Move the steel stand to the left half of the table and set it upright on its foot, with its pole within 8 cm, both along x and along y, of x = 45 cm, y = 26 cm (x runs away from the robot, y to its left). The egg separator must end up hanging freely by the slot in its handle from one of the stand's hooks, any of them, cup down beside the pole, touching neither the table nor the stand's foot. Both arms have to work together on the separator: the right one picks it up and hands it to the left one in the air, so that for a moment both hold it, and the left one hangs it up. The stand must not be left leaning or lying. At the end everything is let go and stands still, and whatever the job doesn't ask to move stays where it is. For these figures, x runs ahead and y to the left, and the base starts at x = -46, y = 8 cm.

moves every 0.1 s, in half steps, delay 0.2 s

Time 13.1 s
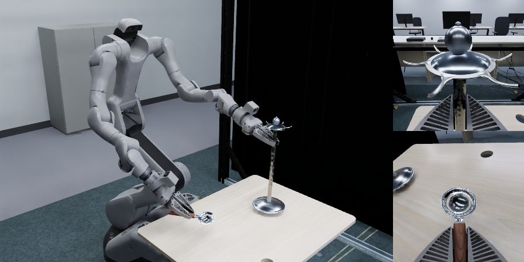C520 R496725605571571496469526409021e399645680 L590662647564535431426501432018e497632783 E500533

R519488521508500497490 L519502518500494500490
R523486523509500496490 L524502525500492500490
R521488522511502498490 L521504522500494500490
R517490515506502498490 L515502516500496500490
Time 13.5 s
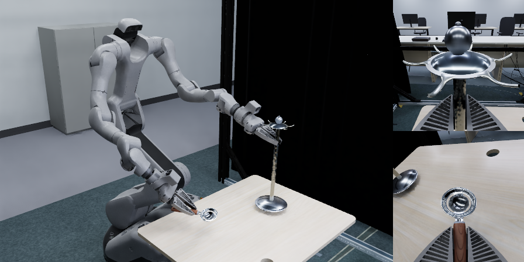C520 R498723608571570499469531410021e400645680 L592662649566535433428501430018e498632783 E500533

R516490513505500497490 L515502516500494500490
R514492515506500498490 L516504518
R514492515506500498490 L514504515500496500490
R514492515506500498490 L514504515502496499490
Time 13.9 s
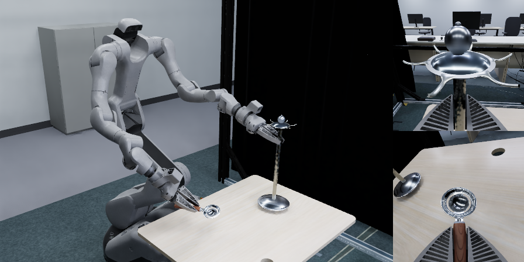C520 R501721611572569502468536412021e402645680 L596662652568535435431501428018e498632784 E500533

R513494516506500498490 L513504513502496499490
R512496514506500498490 L514502515500496500490
R510496512 L514500515
R510496512504500499490 L509504511500496500490
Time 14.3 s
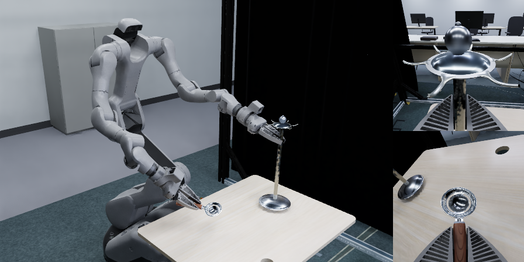C520 R503720614573568505469540414021e403644680 L598663655569535437432501426018e498632784 E500533

R512494511 L507508507
R511494510503500498490 L506510506
R511496510 L504508507
R510496508503500498490 L504508507502498499490
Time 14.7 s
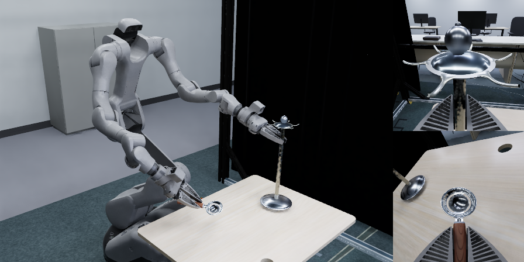C520 R504720616573568506469542415021e404644680 L599664656570535438434501425018e498632784 E500533

R508494509504500499490 L506510506
R508496509 L506508506
R510496508503500498490 L502506503
R511494510 L502506503
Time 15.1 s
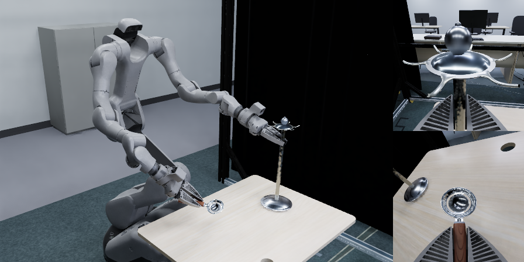C520 R505719617573568508469544416021e405644680 L600665657571535439434501425018e498633785 E500533

R508494509504500499490 L501510502
R508494509 L501512502
R509496506 L498508501
R508498505 L498506501
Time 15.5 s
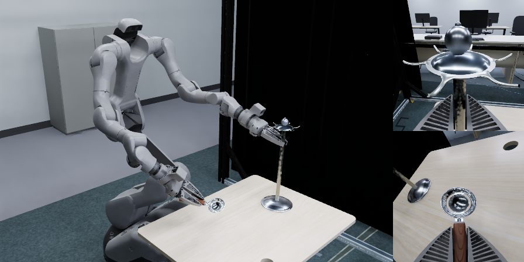C520 R506718618574567509469546417021e405644680 L601666657571535439435501424018e498633785 E500533

R507498503 L498506501
R504500502 L498506501
R504500502 L498506501
L498506501
L498506501
L498506501
L498504501
L499504503
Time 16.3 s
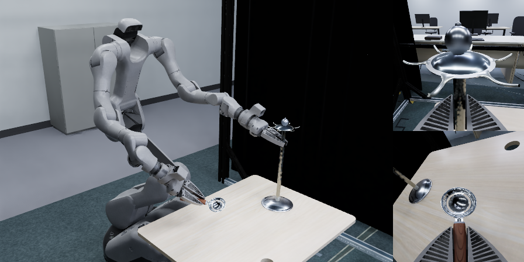C520 R507718619574567510469546417021e406643680 L601666657571534439434501425018e498633784 E500533

L499504503
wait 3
R505494508506502498490 L498502501501498502527
R514488517509502496490 L498502501501498502527
R516484518511502495490 L500502500500500500522
R509486511509500496490 L503494501
R506488506505500497490 L493490507499500498512
R505490504503502498490 L483486514499500498512
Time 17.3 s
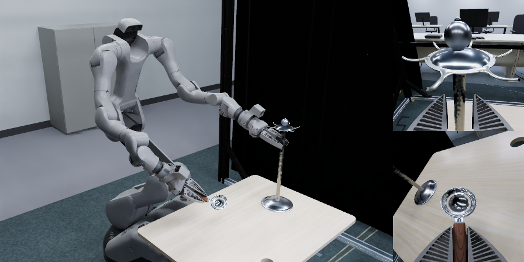C520 R510716622575565513469551420021e408643680 L600668657571535439435502424043e497633785 E500533

R506492506506502498490 L479492519500500500507
R504492507 L479494519502502499500
R506490506505500497490 L479494519
R506488506505500497490 L477494520
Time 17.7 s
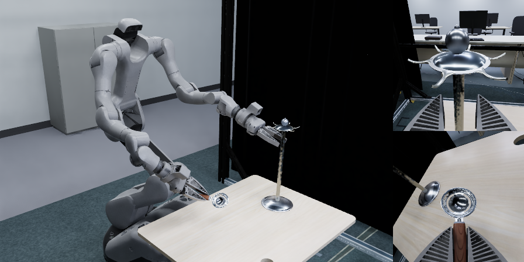C520 R511715624576564515469555422021e409642680 L597665660571534439434502425054e495636788 E500533

R507490503505500497490 L477494520499500498500
R505490504 L478494517
R507488507506502498490 L477500515502504492500
R510486512508502497490 L473502513503508486500
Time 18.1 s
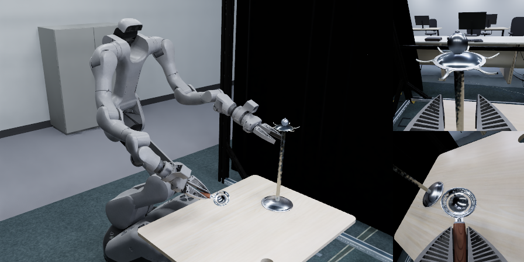C520 R512714626576562517471557424021e410642680 L593663664571533438434502425054e492640793 E500533

R512484511507502496490 L475504516503508486500
R512484511508502497490 L475502516503508486500
R510486508508500497490 L479500511502508489500
R513484508508500495490 L480504510503510486500
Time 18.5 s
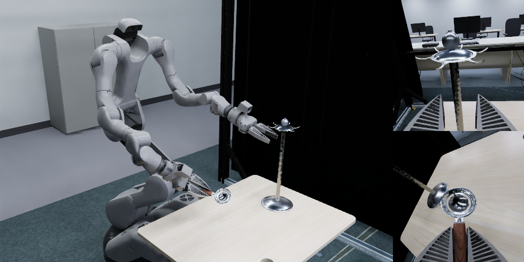C520 R514712629577560520471562427021e411642680 L587664666571528435430510429054e490643799 E500533

R513484513509502496490 L477504508501512480500
R516480518509502496490 L476508511503512479500
R512486511508502497490 L484508508503508486500
R511484510507500496490 L484506508503508486500
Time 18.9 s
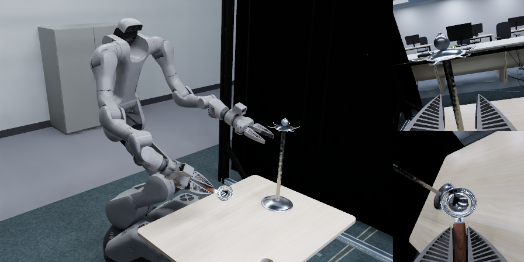C520 R517710632579557523472567431021e413641679 L583665668568521430427520435054e489645806 E500533

R513482513511502495490 L477504505502512482500
R516480518513502494490 L475510509503512479500
R512486511508502497490 L484508508503508486500
R509486511508500497490 L483508507503508486500
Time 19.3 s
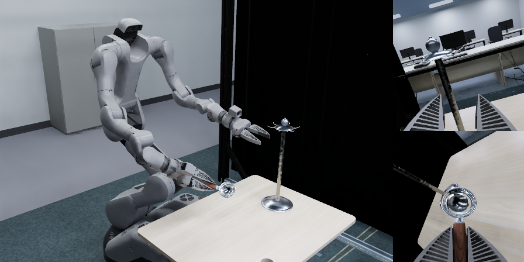C520 R520707635580554526473572436021e415640679 L579666669566514426426530440054e489645812 E500533

R514482515509500496490 L477506508502512482500
R516480518511502495490 L473512510504514481500
R512486514509502496490 L484508508503508486500
R509488511508502497490 L483506507503508486500
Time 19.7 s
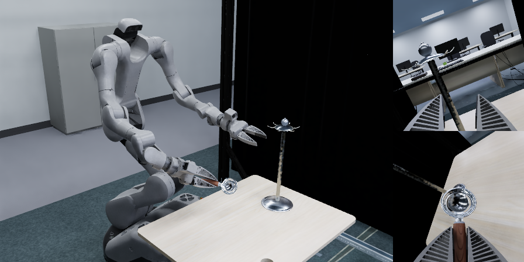C520 R522704638581550529475576440021e417639679 L574667671561509421426540447054e490645816 E500533

R513482513509502496490 L476506506502512482500
R516480518511502495490e503494493 L475510509503512479500
R511486510509500496490e499494491 L484508508503508486500
R505494508507500500490 L484506508503508486500
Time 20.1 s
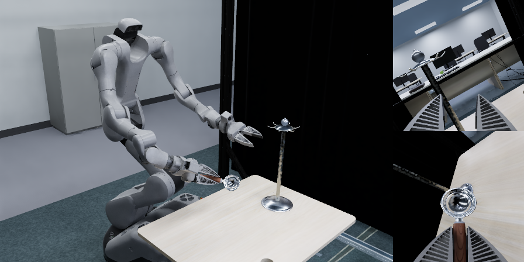C520 R526701642583546532476581446021e418638679 L570669672556503417427550453054e491644820 E500533

R513484508508502497490 L477506508502512482500
R515480516511502495490 L475508509503512479500
R511486510509502496490 L487502506503508486500
R510486512509500496490 L487502506501508487500
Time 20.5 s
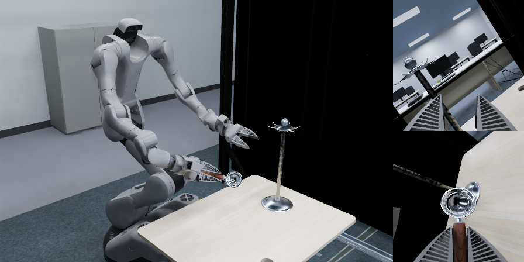C520 R527700644583544534477583450021e419637679 L566670673551500414430558458054e492643822 E500533

R514480515511500495490 L478504507502512482500
R516480518511502495490 L475506509503512479500
R512484514508502497490e498502501 L486500507502508484500
R510486512508502497490 L484502505503508486500
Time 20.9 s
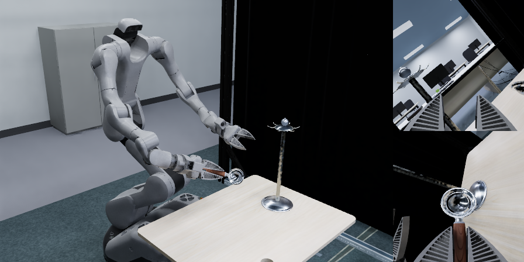C520 R530697648584539537479587456021e421636679 L561672675544496410435568465054e494641823 E500533

R509492513508500497490 L478502507502512482500
R512488518512500497490 L477504508501512480500
R510486512508500497490 L487502506500508486500
R513484513507500496490 L484502505503508486500
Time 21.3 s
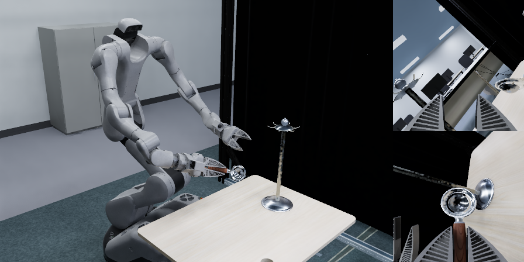C520 R533695651585535539480590462021e422636679 L557673676536493407442576471054e496639823 E500533

R515482516509502496490 L478502507502512482500
R516480518511502495490 L477504508503514479500
R510486512508500497490 L487500506501508487500
R511484510509502496490 L487500506501508487500
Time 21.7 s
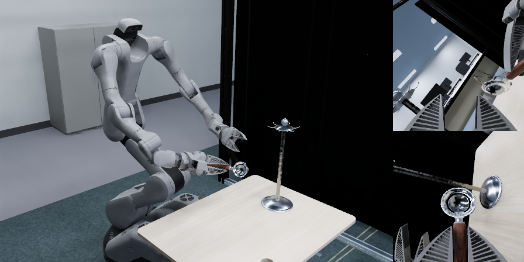C520 R535693654586532540482592466021e424635679 L553675677529491405448582476054e499637823 E500533

R514480515511502495490e499498498 L476504506502512482500
R515482519511502495490e501498497 L478504510503512479500
R506496506 L487500506500508486500
R510490508508502497490 L487500506501508487500
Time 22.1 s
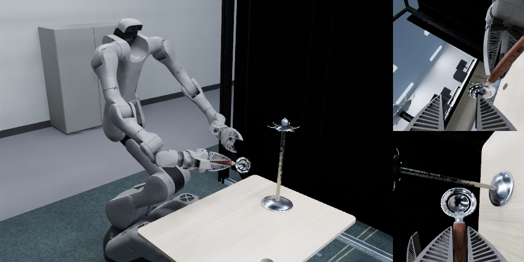C520 R538689658587526542484595473021e425635680 L549676679521490403456588482054e501635821 E500533

R512486511509500496490 L479502504502510484500
R513482513511500495490 L480502506502510482500
R514484510507502496490 L484502505502510484500
R514486510507502496490e498502501 L487500506501508487500
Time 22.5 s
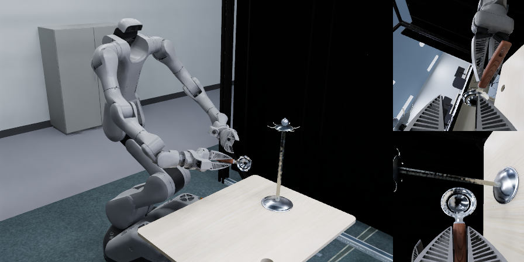C520 R540688660587523543485597479021e426634680 L545678680514490401465593486054e504633820 E500533

R509488511508502497490 L487500506502508489500
R503498501504502499490 L486502504502508489500
R507490503505502497490 L489500505501506490500
R507490507505500497490 L489500505501506490500
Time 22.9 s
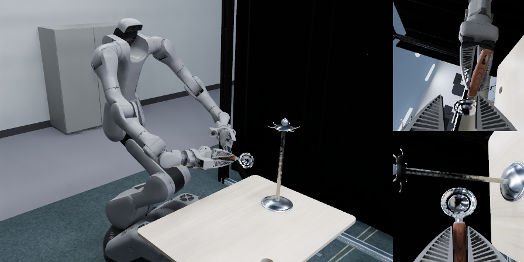C520 R542686663588519544487598483021e427634680 L542679681507491401473596489054e506631819 E500533

R508488505505500497490 L488502503501506490500
R507492500 L494498502500504493500
R506494501502502499490 L494498502499504496500
R505494504503502498490e493504500 L492500503501504494500
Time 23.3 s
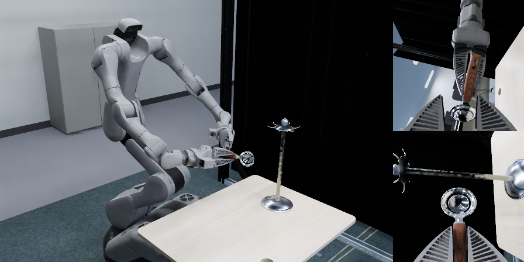C520 R544684665588516545488598487021e428633680 L540679682502491400480598491054e507630818 E500533

R503492505 L489500502501504494500
R501502497503502501490 L489500502500504493500
R503496498 L492500503500504493500
R504492499503502498490 L495500503502504492500
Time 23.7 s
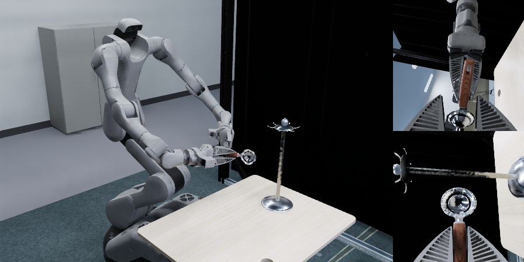C520 R545683667588515545489599489021e428633680 L538680682500492400483598492054e507629818 E500533

R506490501 L494500502502504492500
R506490501505500497490 L492500503500504493500
R505492504506500498490 L492500503500504493500
R506496498e495502496 L494500502501504494500
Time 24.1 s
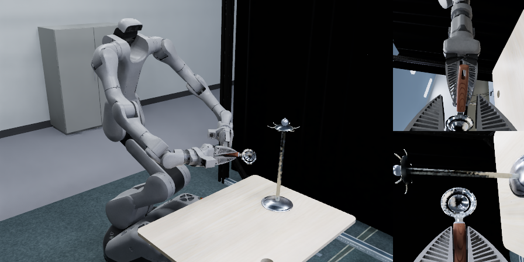C520 R546682668588513545490599492021e428633681 L536681683496493400488599493054e508629818 E500533

R503496498e490506499
R496506491
R497502492
R498500494
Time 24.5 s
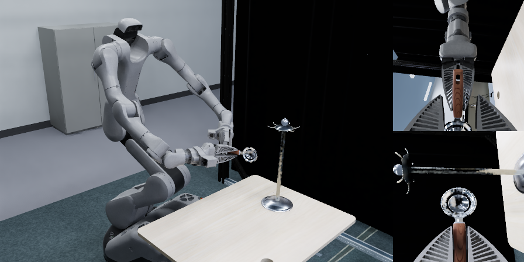C520 R547681669588512545490599494021e428633680 L535681683495494400491599494054e509628818 E500533

R498500494
R498500494
R499500496
hold
hold
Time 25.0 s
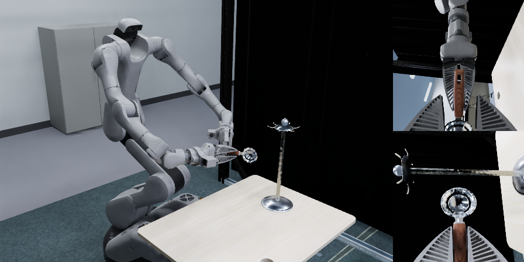C520 R547681668589512545490599493021e428633680 L535681683494494400491599494054e509628818 E500533

hold
L498498482499500498485
L497496466499498498485
L498494461499496498493
L501494476
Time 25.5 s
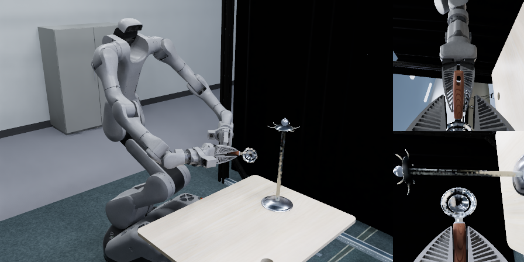C520 R547681668589512545490599493021e428633680 L534681681494494400491599494042e509628817 E500533

L502494482
L504496481
L504496481
L503498483
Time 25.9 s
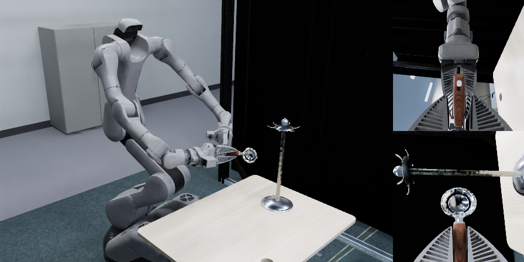C520 R547681668589512545490599493021e428633680 L534680676495493400492599494038e508629814 E500533

L503500486
L503500486
L504500488
L504500488500496500500
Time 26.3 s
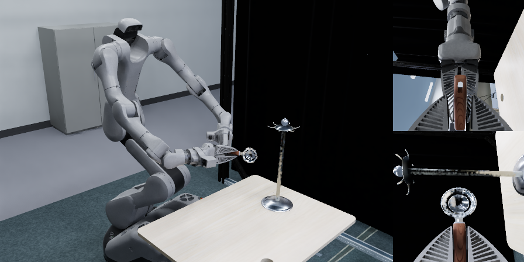C520 R547681668589512545490599493021e428633680 L534680673495493400492599493038e508629812 E500533

L502500489e497504502
L501498494500498500462
L501500497500500500462
L503498498500500500480
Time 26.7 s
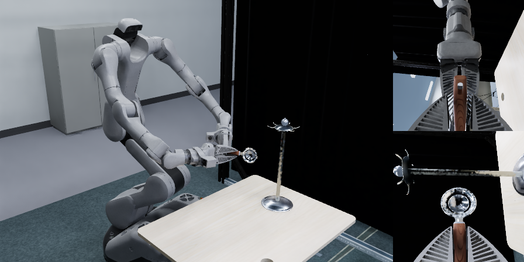C520 R547681668589512545490599493021e428633680 L534680672496493400492599494029e508629811 E500533

L503498498500498500480
L502498499500498500480
hold
hold
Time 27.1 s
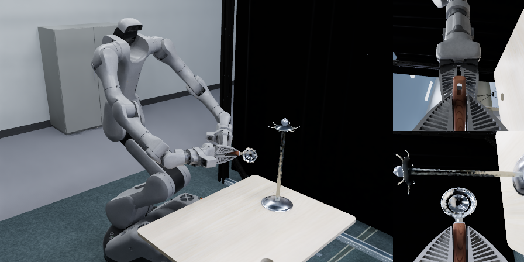C520 R547681668589512545490599493021e428633680 L533680671496493400492600494020e508629811 E500533

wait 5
R498498501502500499524
R498498501502500499524
R500500500500500500521
R501496497
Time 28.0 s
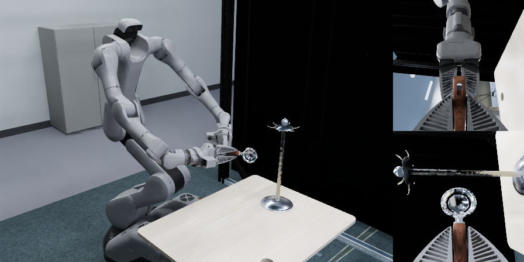C520 R546682668589512545490599494040e428633680 L534679671497493400492599493020e508630811 E500533

R502496499
R500496500
R499496498
R490496495502500499512 L509502503501500504490
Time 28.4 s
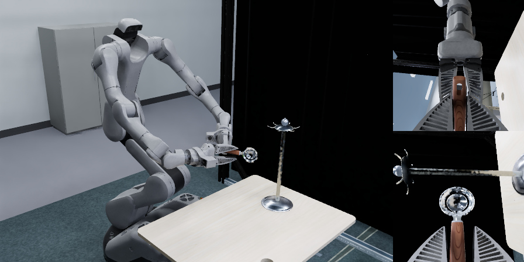C520 R546682668589512545490599493043e428633680 L534679671497493400492599493020e508629811 E500533

R479494490502500499512 L518502505500498507490
R471496485500500500506 L518500505500498507490
R471496485 L516498506500498507490
R479498490 L514498503499498506490
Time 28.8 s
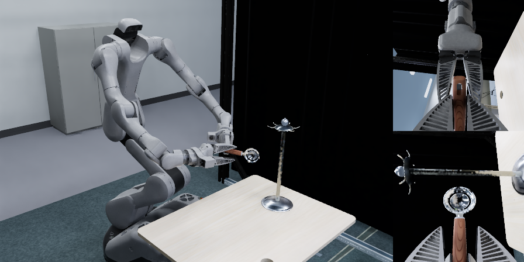C520 R544681667589511545490599494053e426634679 L536680672498494400489599494020e508629810 E500533

R479498490 L518498502499494513490
R475496488 L523496502499492520490
R471496485e466512491 L520502506500492522490
R481496489e470510491 L512504504500496514490
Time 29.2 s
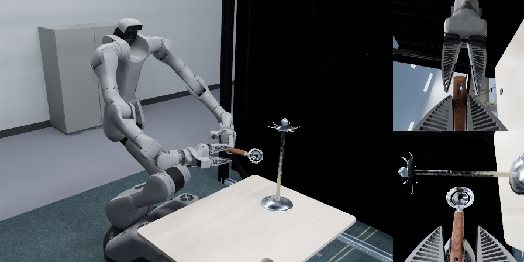C520 R540680665589512545490599493053e423635679 L541679673502493400483598492020e508629810 E500533

R476508482 L511500502501496516490
R475502483 L520492501500492522490
R475500488 L518494505498492523490
R476486489 L522494507500490526490
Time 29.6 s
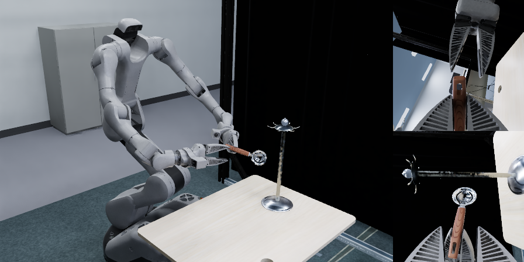C520 R535680662589512545490599493053e418637677 L547678674509493401468594491020e507631812 E500533

R478476488 L526484507499488532490
R478480493 L527486509500486533490
R478480493e466508491 L526490507501486535490
R481480493e463506491 L524488508500486533490
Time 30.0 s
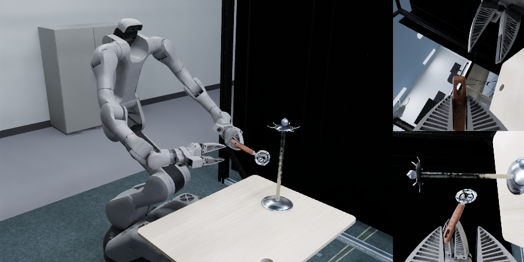C520 R531677660589512545490599494053e414638676 L554675675520495402450585486020e504633819 E500533

R481490486 L524486508500486533490
R487484492 L527488509500486533490
R491478497 L528486506500486533490
R494478502 L528486506500486533490
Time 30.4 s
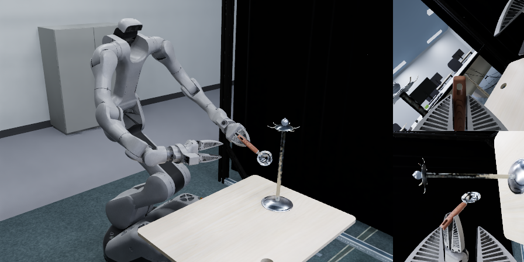C520 R528673658589512545490599494053e409639674 L560671676530500405434573480020e500636826 E500533

R495476503e472504494 L528484506500488533490
R496476505e468504492 L528484506499488534490
R493490490 L529482505499486534490
R498484497 L527484504500486533490
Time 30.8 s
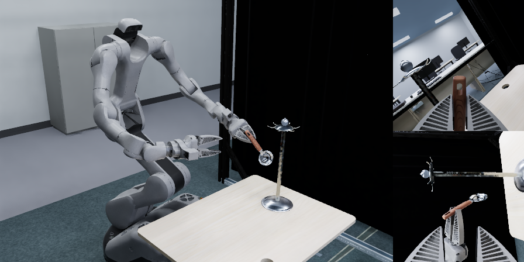C520 R527667658589511545491599494053e407639674 L569667678540509409420552471020e497636830 E500533

R497478499 L527482504500486533490
R498476504e474500493 L528480503499486534490
R499478506e469498489 L527478501499488534490
R496486491 L529476500497488533490
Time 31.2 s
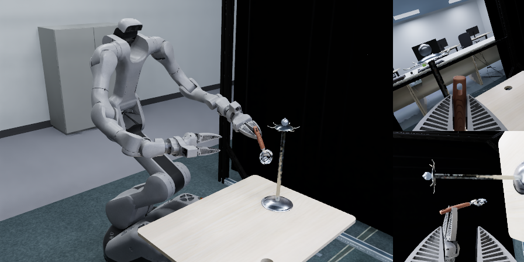C520 R527663658589511545491599494053e404639673 L575665680546519413414533462020e497637830 E500533

R497482495 L531474499499486532490
R499480498 L531474499500486533490
R497478499e470494486 L531472499497486533490
R498486501e470494486 L518480498498492518490
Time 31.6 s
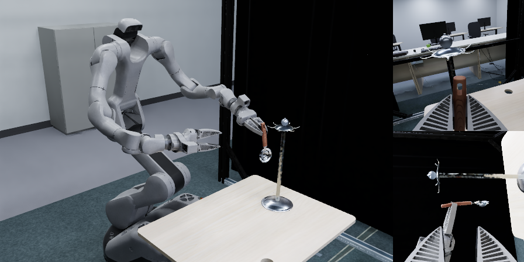C520 R527660658589512545490599494053e401639671 L582661681548530418413511453020e499636827 E500533

R496502491 L501490494
L499496498
L501496497
L501496497
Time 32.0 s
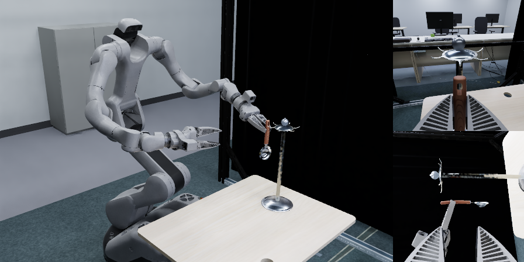C520 R526658658589512545490599493053e397638670 L585659681548535420414501449020e500636823 E500533

hold
hold
hold
L507486486
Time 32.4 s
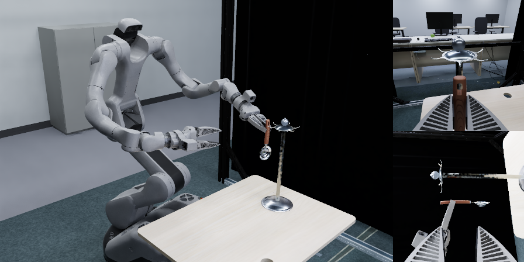C520 R526658658589512545490599494053e397638670 L585659681548535420414501449020e501635822 E500533

L516476473
L517476467
L518484469
L516492473
L515496476
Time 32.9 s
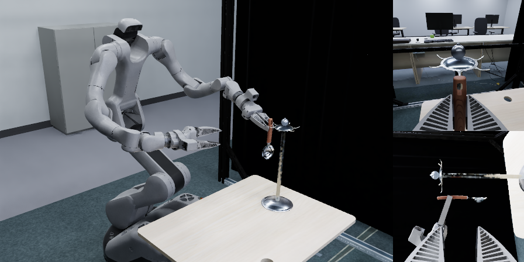C520 R526658658589512545490599494053e397638670 L588655676548535420414501449020e503634818 E500533

L509496485
L507496488
L507500486
L507500486
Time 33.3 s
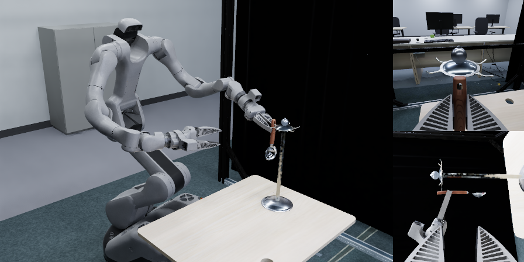C520 R526658658589512545490599494053e397638670 L590655672548535420414501448020e506632814 E500533

L505498490
L501500494
L499506496
L499508496
